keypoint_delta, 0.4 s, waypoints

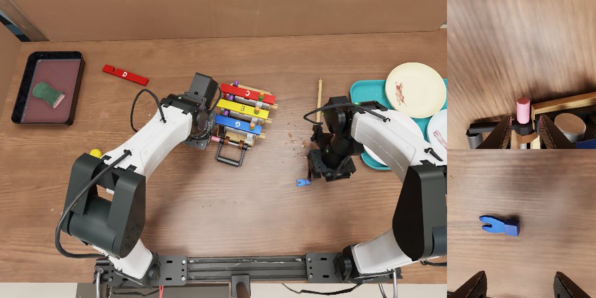R 241 733 167, -11 94 -31, 99 13 3, 48. L -73 722 297, 7 97 22, 30 -23 93, 21. Camera 795, -2 95 32, 100 3 0

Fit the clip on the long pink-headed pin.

R517496504479498535460497483 L500500500500499500500500500
